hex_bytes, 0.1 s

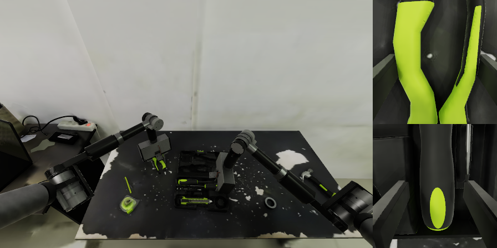R 151 731 357, -11 99 2, 6 -1 100, 39. L -142 758 489, 8 99 -15, -87 0 -50, 53. Base. Camera 774, 1 69 73, 100 -1 0

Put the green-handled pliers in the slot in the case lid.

80080080080080080078F80080080080080080084A800800800
